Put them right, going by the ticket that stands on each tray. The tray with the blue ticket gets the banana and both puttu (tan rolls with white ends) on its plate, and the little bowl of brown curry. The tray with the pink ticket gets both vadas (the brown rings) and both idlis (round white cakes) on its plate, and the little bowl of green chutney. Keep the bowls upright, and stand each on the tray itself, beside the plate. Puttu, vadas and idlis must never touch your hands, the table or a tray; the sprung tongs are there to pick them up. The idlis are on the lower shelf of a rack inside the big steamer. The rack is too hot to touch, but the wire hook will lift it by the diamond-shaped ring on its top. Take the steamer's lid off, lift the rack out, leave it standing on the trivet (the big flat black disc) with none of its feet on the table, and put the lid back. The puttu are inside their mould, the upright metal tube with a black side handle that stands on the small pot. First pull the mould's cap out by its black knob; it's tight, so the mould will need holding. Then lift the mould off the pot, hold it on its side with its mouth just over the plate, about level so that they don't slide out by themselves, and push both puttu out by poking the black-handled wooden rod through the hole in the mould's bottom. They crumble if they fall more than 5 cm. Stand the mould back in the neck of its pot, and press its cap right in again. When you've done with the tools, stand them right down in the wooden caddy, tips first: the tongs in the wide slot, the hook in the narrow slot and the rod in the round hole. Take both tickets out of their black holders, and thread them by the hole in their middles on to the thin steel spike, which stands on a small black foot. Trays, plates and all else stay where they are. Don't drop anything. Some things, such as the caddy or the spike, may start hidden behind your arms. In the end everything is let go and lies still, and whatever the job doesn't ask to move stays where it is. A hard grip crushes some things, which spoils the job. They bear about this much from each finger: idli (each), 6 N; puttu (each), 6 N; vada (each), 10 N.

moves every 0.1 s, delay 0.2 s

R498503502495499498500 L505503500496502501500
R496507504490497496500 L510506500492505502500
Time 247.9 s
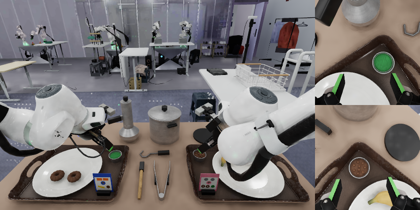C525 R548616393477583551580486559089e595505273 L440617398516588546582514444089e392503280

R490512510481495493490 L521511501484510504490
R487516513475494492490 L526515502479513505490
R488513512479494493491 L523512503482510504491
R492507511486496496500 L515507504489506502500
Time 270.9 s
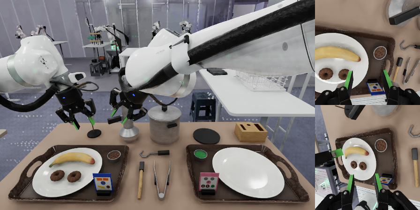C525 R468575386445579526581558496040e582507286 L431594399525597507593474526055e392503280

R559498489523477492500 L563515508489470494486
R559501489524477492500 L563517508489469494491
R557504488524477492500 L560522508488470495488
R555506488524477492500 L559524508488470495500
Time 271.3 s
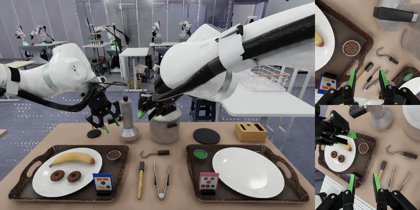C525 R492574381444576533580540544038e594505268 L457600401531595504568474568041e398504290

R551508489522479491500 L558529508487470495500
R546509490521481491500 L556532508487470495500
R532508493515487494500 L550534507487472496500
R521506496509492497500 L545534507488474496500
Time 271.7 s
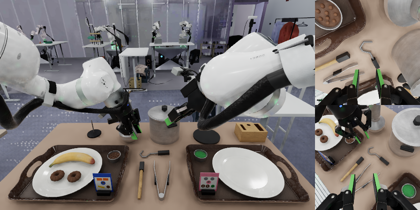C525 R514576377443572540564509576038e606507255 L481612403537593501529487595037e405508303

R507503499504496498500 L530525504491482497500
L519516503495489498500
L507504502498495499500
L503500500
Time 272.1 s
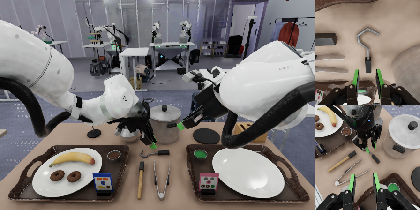C525 R519578376442571541558500581038e611509252 L494624405541591500501500600037e411513313

hold
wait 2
L504504501
L506508501
L510516502500501501500
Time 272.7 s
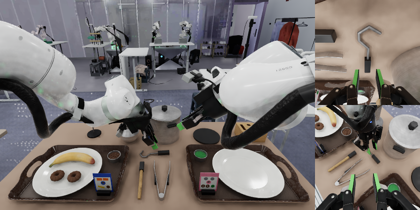C525 R519578376442571541558500581038e611509252 L495624405541591500500500600037e412514314

L511518502
L510516502
L505509502
L504506501
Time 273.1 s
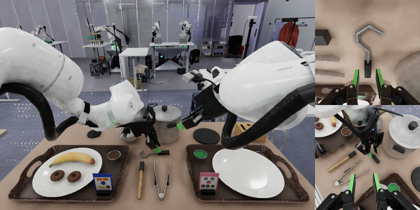C525 R519578376442571541559500581038e611509252 L499631406541591499501500600037e414516317

L504507501
L505509500
L504508501
L504506501
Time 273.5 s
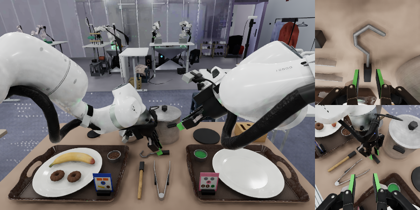C525 R519578376442571541559500581038e611509252 L500634406541591499501500600037e415518319

L503505501
L503505500
L503504500
L502502500500501500464
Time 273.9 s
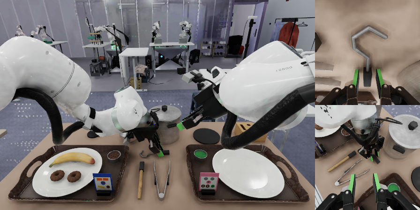C525 R519578376442571541559500581038e611509252 L501636406541591500501500600037e416519321

L502502501500500500464
L501501501500500500467
L501501500500500500476
L501501500500500500483
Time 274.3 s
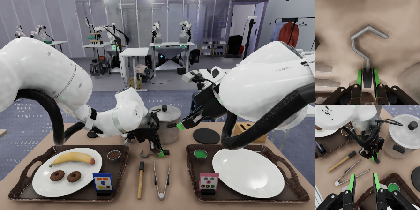C525 R519578376442571541559500581038e611509252 L502637406541591500501500600018e417519321

L500501500500500500483
L500496500500500500483
L500492500
L501478498
L501468495
L502458487498503499490
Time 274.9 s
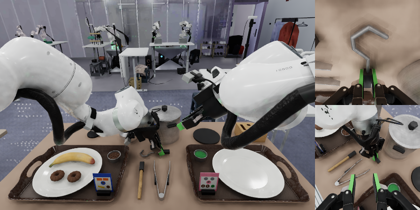C525 R519578376442571541559500581038e611509252 L502633406541591500501500600017e416518319

L503457481497505497490
L505458477495511490490
L506460475493515485490
L505466477490518480490
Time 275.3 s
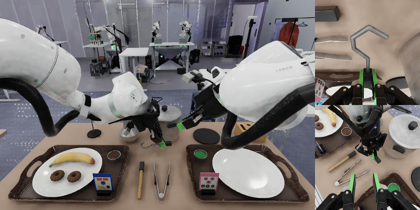C525 R519578376442571541559500581038e611509252 L505616399546588493510503599017e412513313

L505467480491520478490
L506469481492519476490
L506470482492518476490
L506473483493516478490
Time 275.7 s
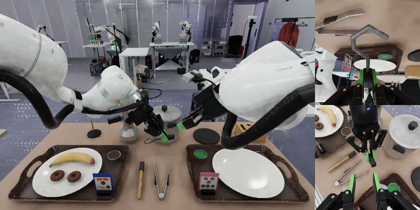C525 R519578376442571541559500581038e611509252 L507602390565568467538508592017e408513314

L505475486494514479490
L503482490496509485490
L502487493497506491490
L501494497499503497490
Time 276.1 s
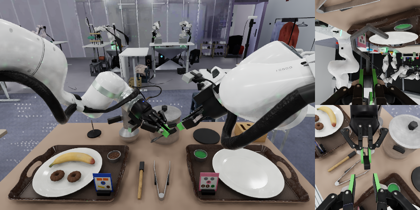C525 R519578376442571541559500581038e611509252 L509592383573544448557502582017e406515320

L501497499
hold
hold
hold
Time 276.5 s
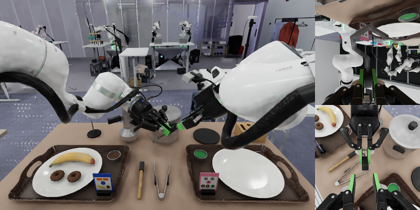C525 R519578376442571541559500581038e610509252 L509591383573541446559501581017e406516321

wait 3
R498502503
R495504506
R490509510500501499500
R488511511
R489510509
R493505505
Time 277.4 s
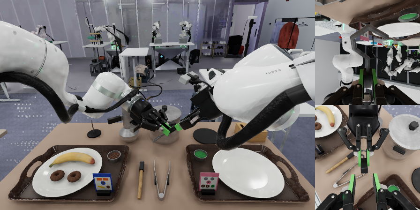C525 R516581379444571542559500580038e608508255 L509591383573541446559501581017e406516322

R495503504
R495504504
R494506505
R494505505499500500500
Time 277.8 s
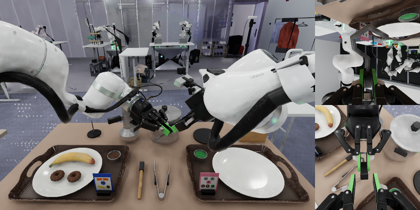C525 R514583380444571542560500580038e606506260 L509591383573541446559501581017e406516321

R495504505
R497502503
R498502502
R498502502
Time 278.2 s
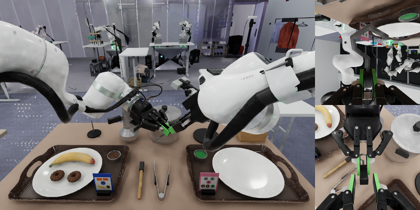C525 R512586382444572541560500580038e604506262 L509591383573541446559501581017e406516321

R498502502500500500461
R498502502500500500461
R498500501500500500465
R499500501500500500476
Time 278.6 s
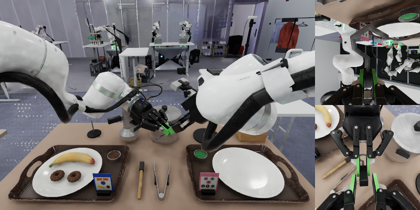C525 R512586382444572542560500580025e604506263 L509591383573541446559501581017e406516321

R499500501500500500483
R499500501500500500483
R499500501500500500483 L500500499500500500533
L500500499500500500533
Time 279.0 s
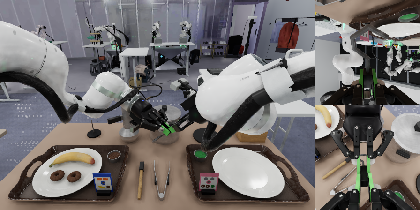C525 R511586382444572541560500580017e603506263 L509591383573541446559501581017e406516321

L500500499500500500532
L500500501500499500523
L500500501500499500514
L500500501500500500506
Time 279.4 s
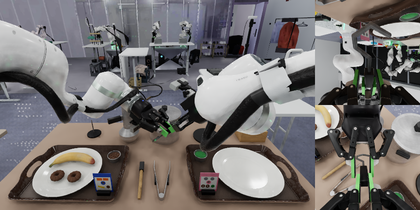C525 R511586382444572542560500580017e603506264 L509591383573541446559501581045e406516321

hold
hold
hold
hold
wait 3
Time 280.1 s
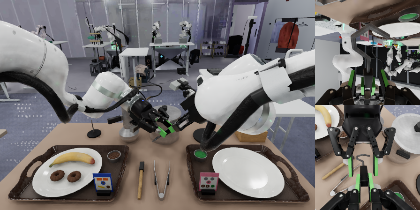C525 R511586382444572542560500580017e603506264 L509591383573541446559501581051e406516321

L496498502
L492496505
L483490512
L477486517501500500500
R506497505 L478480522507501502500
R511495510500499499490 L484476523512502504500
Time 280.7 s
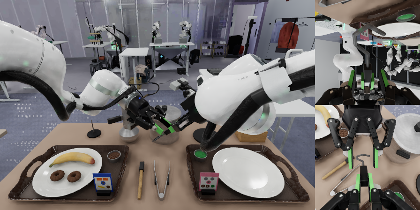C525 R511586382444572542560500580017e603506264 L503588387573542446559500581051e405516321

R522488522498498497490 L496472526520504508500
R529483531497497496490 L502472529526506510500
R538479540497497496490 L507477534529508512500
R539480542497497496490 L507482536529508513500
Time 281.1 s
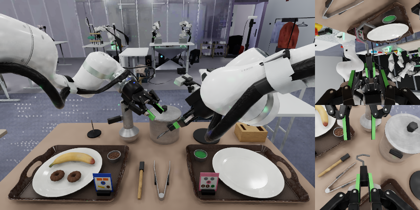C525 R520582390446574539558499581017e603505265 L500577399565562457565484575051e405516321

R539480541497497495490 L507491541528510515500
R539479542497496495490 L508495541527511516500
R537480539497497496490 L509502542525512517500
R535483536497497496490 L507506542525513518500
